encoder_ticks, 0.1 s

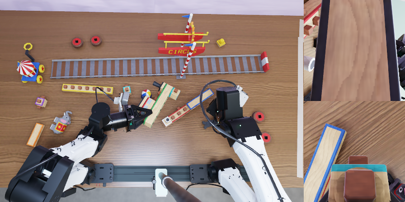R joints 9 57 40 -43 16 42, 248 -256 148, 51 -20 -84, -56 -81 -15, 31. L joints -25 80 11 51 50 -88, 213 15 146, 26 -95 -19, 24 -13 96, 31. Camera 40 21 912, 28 -2 -96, 0 -100 2
2150,2698,2501,1555,2234,2528,31,1762,2962,2170,2632,2612,1048,31

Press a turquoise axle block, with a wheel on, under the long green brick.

2185,2610,2462,1559,2136,2435,0,1762,2962,2170,2632,2612,1048,0
